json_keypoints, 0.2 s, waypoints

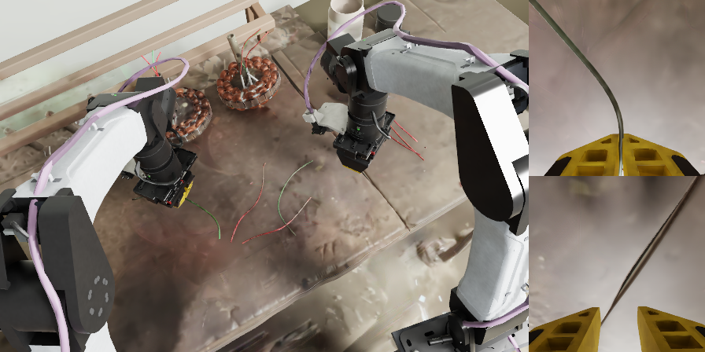R 328 -214 55, -7 -1 -100, 64 -77 -3, 24. L 368 122 59, -3 1 -100, 74 -67 -3, 1. Camera 1 3 714, 47 -5 -88, -30 -95 -10
{"right": {"points": [335.8, -212.3, 174.8, 313.6, -196.7, 55.8, 341.6, -230.6, 54.3]}, "left": {"points": [370.8, 120.3, 178.8, 375.4, 114.5, 58.6, 359.6, 128.9, 59.2]}}

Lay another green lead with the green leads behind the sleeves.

{"right": {"points": [312.1, -141.8, 185.0, 291.5, -131.7, 65.1, 329.8, -154.3, 64.9]}, "left": {"points": [387.1, 195.0, 179.9, 391.5, 187.2, 59.8, 380.9, 204.2, 60.0]}}
